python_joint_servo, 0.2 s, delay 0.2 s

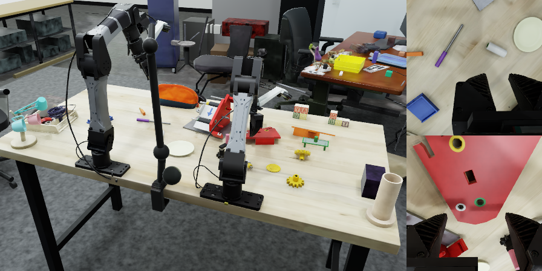R joints 7 130 113 -84 0 59, 386 -197 42, -21 -3 -98, -76 -62 18, 93. L joints -2 94 111 -97 16 45, 302 191 253, 16 -28 -95, -74 -67 8, 37. Camera -879 -484 740, 81 31 -49, 36 -93 0
right.servo_j([0.130, 2.272, 1.970, -1.474, 0.006, 1.027])
right.gripper.move(0.093)
left.servo_j([-0.027, 1.641, 1.935, -1.687, 0.282, 0.783])
left.gripper.move(0.037)

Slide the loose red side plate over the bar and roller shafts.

right.servo_j([0.131, 2.260, 1.902, -1.416, 0.005, 1.028])
left.servo_j([-0.027, 1.639, 1.932, -1.687, 0.282, 0.782])
left.gripper.move(0.038)
